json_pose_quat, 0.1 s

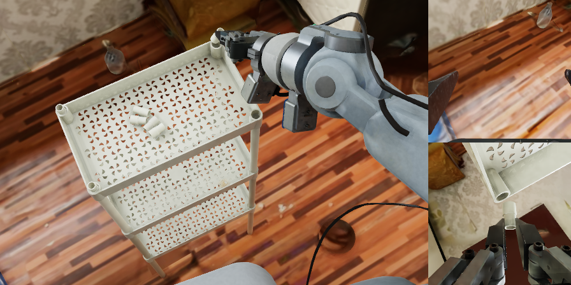R 500 -150 854, 76 30 -57, -2 90 44, 12. L 658 450 382, 74 -32 -59, -37 -93 3, 101. Camera -2 -5 1658, 37 -8 -92, -32 -95 -5
{"right": {"position": [0.500, -0.150, 0.854], "rotation": [0.412, 0.086, 0.882, 0.212], "gripper": 0.012}, "left": {"position": [0.658, 0.450, 0.382], "rotation": [0.098, 0.876, -0.163, 0.443], "gripper": 0.101}}

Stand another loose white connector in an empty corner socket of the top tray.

{"right": {"position": [0.500, -0.150, 0.849], "gripper": 0.000}}
